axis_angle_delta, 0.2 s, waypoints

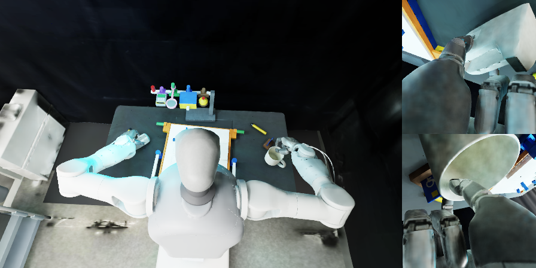R 377 -447 108, 10 33 -94, -96 29 0, 2, tips -39 -91 193, -39 -99 193, -24 -78 97, -3 -79 92, 16 -86 81. L 427 370 60, 13 -27 -96, 77 63 -7, 43, tips -48 73 196, -47 127 197, -24 80 99, -4 81 93, 14 86 82. Camera -173 -13 1281, 47 1 -88, 2 -100 1

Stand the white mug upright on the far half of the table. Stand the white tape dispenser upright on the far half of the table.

right position: 4.3 -4.5 0.5; rotation: 0.00 0.00 -1.00 5.0; gripper: 0.0; index: 0.0 0.0 0.0
left position: 6.1 0.0 0.1; rotation: -0.02 -0.74 0.67 0.6; gripper: 3.0
